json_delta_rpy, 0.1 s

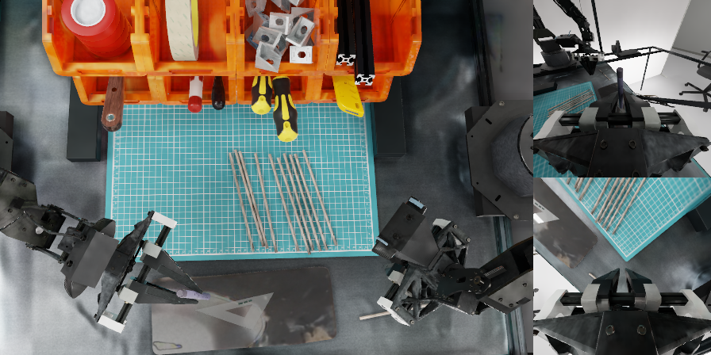R -164 -225 53, 16 26 -95, 76 -65 -4, 11. L -197 75 142, -44 -88 -18, -90 45 0, 7. Camera -167 8 791, 19 -5 -98, -3 -100 5

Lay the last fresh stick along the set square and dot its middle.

{"right": {"position": {"x": -4.9, "y": -9.2, "z": -0.2}, "rotation": {"roll": 0.1, "pitch": -0.1, "yaw": 4.1}, "grip": 0.17}, "left": {"grip": 0.00}}
